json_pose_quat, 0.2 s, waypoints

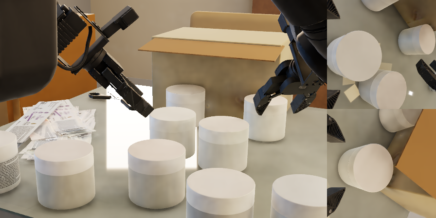R 641 -180 89, 55 42 -72, 60 -80 0, 75. L 472 55 101, 46 -52 -72, -76 -65 -1, 107. Camera -359 -398 397, 85 43 -30, 45 -89 0
{"right": {"position": [0.641, -0.180, 0.089], "rotation": [0.120, -0.880, -0.294, -0.354], "gripper": 0.075}, "left": {"position": [0.472, 0.055, 0.101], "rotation": [0.151, 0.841, -0.390, 0.344], "gripper": 0.107}}

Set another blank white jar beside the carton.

{"left": {"position": [0.476, 0.052, 0.095], "rotation": [0.151, 0.841, -0.389, 0.344], "gripper": 0.108}}
